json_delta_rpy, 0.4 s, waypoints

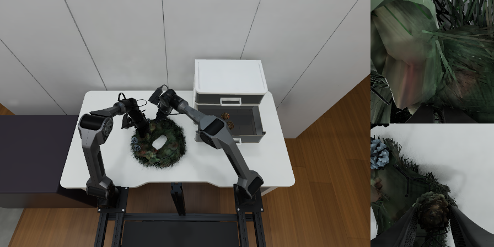R 394 70 110, 19 18 -97, 84 -54 6, 33. L 317 153 51, -23 -33 -92, 96 9 -27, 2. Camera -184 -22 1040, 49 -2 -87, -2 -100 1

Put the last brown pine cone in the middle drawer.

{"right": {"position": {"x": 1.1, "y": 0.9, "z": 10.7}, "rotation": {"roll": 0.6, "pitch": -0.8, "yaw": 0.2}, "grip": 0.00}, "left": {"position": {"x": -14.5, "y": 11.2, "z": -23.6}, "rotation": {"roll": 2.4, "pitch": 3.1, "yaw": -0.6}, "grip": 0.03}}
